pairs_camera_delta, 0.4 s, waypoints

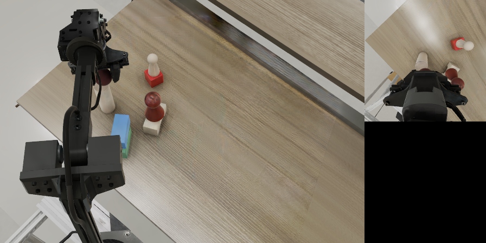R -142 -83 812, -2 41 91, 98 -18 10, 32. Camera 833, 0 -42 -91

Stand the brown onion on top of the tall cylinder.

position x=-11 y=+0 z=+12 rotation rx=-0.3 ry=+0.1 rz=-0.4 grip=-6
